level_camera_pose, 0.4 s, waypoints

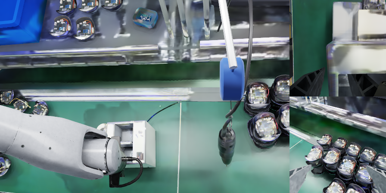R 313 665 75, -34 56 76, 91 -2 42, 82. L -266 856 79, -5 100 -1, 0 1 100, 32. Camera 966, -22 92 32, 97 23 0
R578666269466556576591498542082 L434714270495600499500501600032

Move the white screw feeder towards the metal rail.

L434715270495600499500501600000
